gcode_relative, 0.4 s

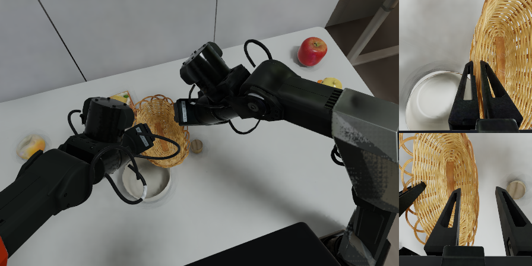R 363 -62 142, 42 40 -81, 1 -90 -44, 34. L 358 44 123, 53 -36 -77, 0 -91 42, 6. Camera 67 3 663, 43 -14 -89, -31 -95 0

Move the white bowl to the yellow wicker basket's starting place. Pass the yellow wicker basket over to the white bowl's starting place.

T1 G91 G1 X-0.3 Y6.5 Z-14.1 A0.0 B0.0 C0.0 S0.0
T2 G91 G1 X0.0 Y0.0 Z0.0 A0.0 B0.0 C0.0 S0.0
